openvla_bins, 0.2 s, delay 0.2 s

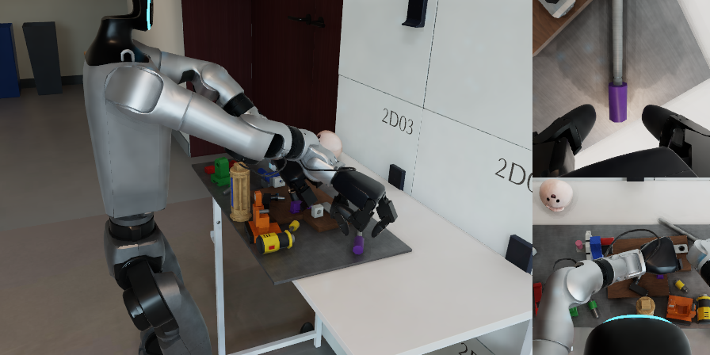R 180 104 936, 1 92 40, 98 8 -20, 41, tips -17 59 128, -17 109 126, -50 44 59. L 79 60 1076, 21 84 49, 42 38 -83, 12, tips 7 74 121, 9 94 127, 46 41 54. Camera 514, 1 -92 -40

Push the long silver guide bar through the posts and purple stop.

128 132 129 128 129 128 129 128 128 128 128 128 128 128 128 128 128 128 128 128 128 128 0 128 128 128 128 128 128 128 128 128
